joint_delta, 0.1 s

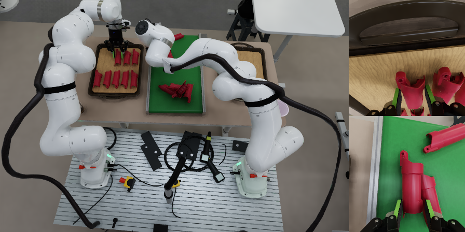R joints 33 47 23 -63 -47 110 58, 611 91 65, 36 -21 -91, 8 -96 26, 45. L joints 10 44 -22 -73 10 87 -12, 605 360 36, -49 1 -87, 3 -100 -2, 44. Camera -274 3 1085, 42 0 -91, 4 -100 1

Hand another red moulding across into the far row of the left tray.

R502503500504500498500459 L500499500499500498501510
